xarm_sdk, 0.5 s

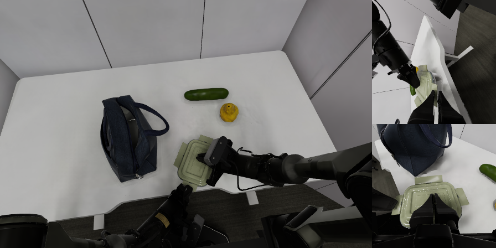R 224 -102 71, 44 65 -62, 83 -55 1, 0. L 131 -52 56, 58 -58 -57, -48 31 -82, 5. Camera 18 -28 688, 47 -6 -88, -13 -99 0
right.set_servo_cartesian([223.6, -101.6, 71.3, 179.4, -51.9, 56.8])
right.set_gripper_position(0)
left.set_servo_cartesian([131.5, -51.6, 56.3, -124.8, -5.7, -131.2])
left.set_gripper_position(42)

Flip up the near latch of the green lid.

right.set_servo_cartesian([209.1, -115.6, 49.3, 179.8, -46.0, 56.6])
right.set_gripper_position(3)
left.set_servo_cartesian([139.4, -55.8, 61.6, -123.4, -5.8, -129.2])
left.set_gripper_position(322)
